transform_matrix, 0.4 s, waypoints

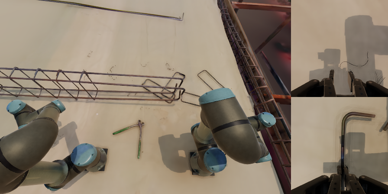R 189 -600 29, 0 0 -100, -13 99 0, 7. L 192 691 61, 0 0 -100, -83 -56 0, 30. Camera -108 21 1030, 50 1 -86, 4 -100 1
right matrix: -0.992 -0.129 0.002 0.189 -0.129 0.992 -0.005 -0.600 -0.001 -0.005 -1.000 0.029; gripper: 0.007
left matrix: 0.564 -0.826 -0.003 0.192 -0.826 -0.564 0.000 0.691 -0.002 0.002 -1.000 0.061; gripper: 0.030

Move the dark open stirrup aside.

right matrix: -0.992 -0.127 0.001 0.188 -0.127 0.992 -0.003 -0.599 0.000 -0.003 -1.000 0.022; gripper: 0.000
left matrix: 0.564 -0.826 -0.003 0.192 -0.826 -0.564 0.000 0.692 -0.002 0.003 -1.000 0.061
